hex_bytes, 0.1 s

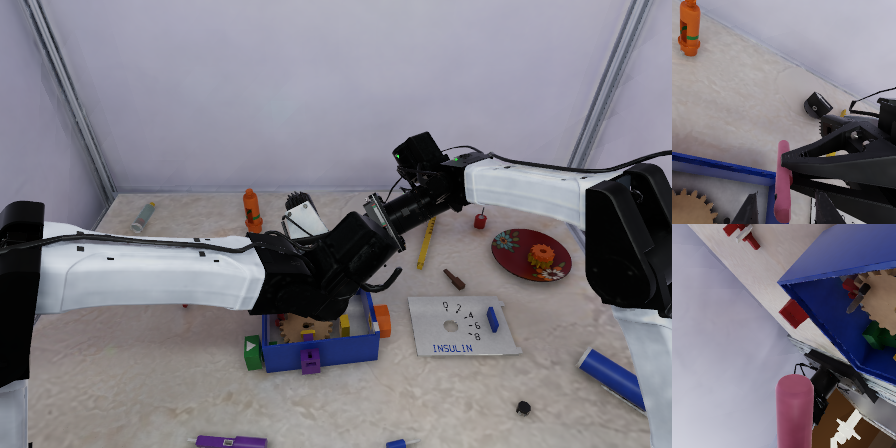R 11 495 537, -87 45 -19, 47 66 -59, 11. L -5 468 497, 5 44 90, 87 -46 18, 30. Camera 665, 0 64 77, 100 0 0

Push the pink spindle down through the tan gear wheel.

800800800800800800F51800800800800800800AD8
